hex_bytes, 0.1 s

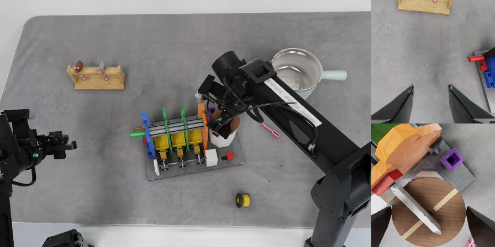R 87 731 346, -14 98 10, 55 -1 83, 78. L -325 652 259, 10 80 59, 99 -12 0, 33. Camera 866, -3 91 41, 100 3 0

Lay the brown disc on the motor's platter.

8057FA80180080080096A8008008008008008009D5
